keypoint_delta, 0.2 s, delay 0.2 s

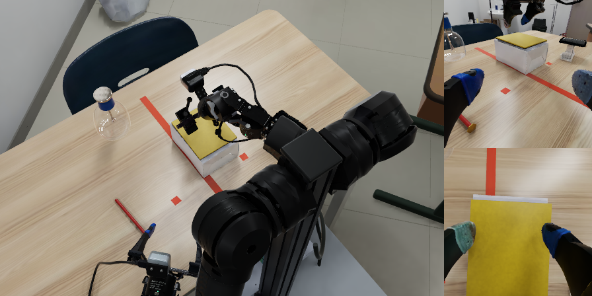R -63 1021 723, -34 81 47, 80 -2 61, 70. L -102 1017 404, 20 -9 98, 98 -2 -20, 91. Camera 1150, 0 86 52, 100 0 0

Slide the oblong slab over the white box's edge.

R491499509501500500504503496
